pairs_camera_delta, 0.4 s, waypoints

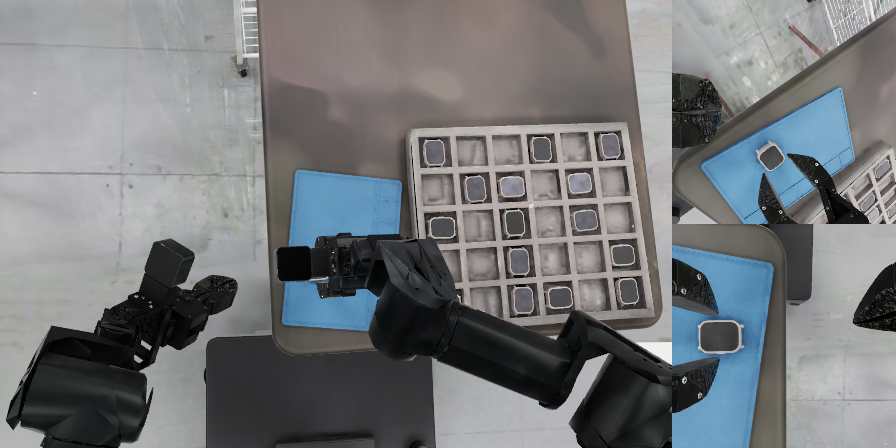R -28 77 964, -34 13 93, -7 -99 11, 44. L -171 99 906, 39 -18 90, 82 52 -25, 0. Camera 843, 14 -12 -98

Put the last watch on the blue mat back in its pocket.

R: position x=-3 y=+2 z=+21 rotation rx=-0.1 ry=+0.2 rz=+0.1 grip=-1 | L: position x=+0 y=+0 z=+0
